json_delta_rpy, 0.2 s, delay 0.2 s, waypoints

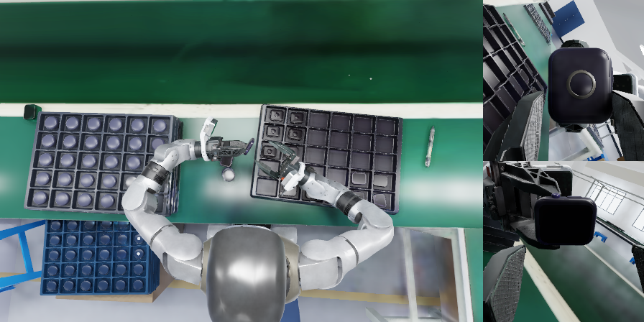R 254 -33 162, 49 84 22, 70 -53 48, 62. L 271 25 168, 4 -100 9, -51 6 86, 39. Camera 141 -2 838, 13 5 -99, 2 -100 -4

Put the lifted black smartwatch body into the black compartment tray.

{"right": {"position": {"x": -0.7, "y": 1.5, "z": 4.1}, "rotation": {"roll": 0.7, "pitch": -0.3, "yaw": -0.2}}, "left": {"position": {"x": 3.4, "y": 1.8, "z": 5.0}, "rotation": {"roll": -0.8, "pitch": -0.6, "yaw": 0.5}, "grip": 0.38}}
